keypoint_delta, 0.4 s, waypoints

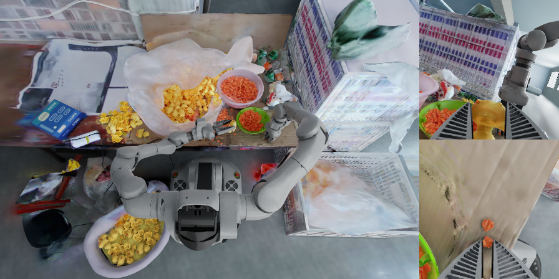R 368 1253 649, -3 100 -2, 43 0 -90, 14. L 123 1111 680, 96 -4 28, 25 -33 -91, 51. Camera 1268, 0 89 46, 100 0 0

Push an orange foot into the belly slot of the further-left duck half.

R502417494480496512469501517 L500500500498503508502497491
